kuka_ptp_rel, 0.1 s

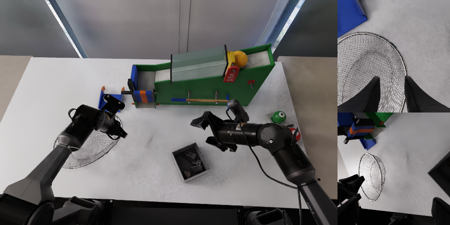R joints 23 70 -60 40 56 35, 246 -78 281, 29 65 -70, -35 -61 -71, 82. L joints -15 79 -56 7 54 9, 296 252 174, 31 4 -95, -45 -87 -19, 29. Camera 3 0 875, 46 5 -89, 6 -100 -2

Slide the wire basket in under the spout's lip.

R: GRIP(82.9)
L: PTP_REL {A1 -0.09, A2 -1.27, A3 2.23, A4 0.30, A5 0.25, A6 1.96}
L: GRIP(28.6)
